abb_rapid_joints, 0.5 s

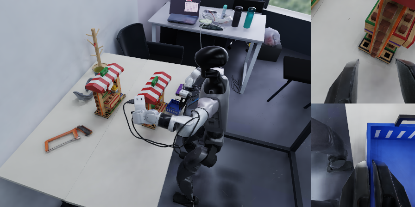R joints -23 -70 35 -51 42 41 21, 151 -42 57, 12 72 -69, 99 -15 1, 3. L joints -98 93 -82 14 -66 20 -72, 304 192 206, 26 -73 -64, -92 -39 6, 32. Camera 13 864 972, 23 -68 -70, -95 -31 0
T_ROB_R: MoveAbsJ [-22.6,-69.9,35.5,-51.4,42.4,41.1,21.5], vmax, fine, tool0;
T_ROB_R: g_MoveTo 3.0;
T_ROB_L: MoveAbsJ [-97.7,93.2,-82.2,14.0,-66.2,20.1,-72.3], vmax, fine, tool0;
T_ROB_L: g_MoveTo 31.8;

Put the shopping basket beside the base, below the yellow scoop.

T_ROB_R: MoveAbsJ [-34.4,-55.2,48.2,-40.7,35.2,47.5,23.9], vmax, fine, tool0;
T_ROB_R: g_MoveTo 0.0;
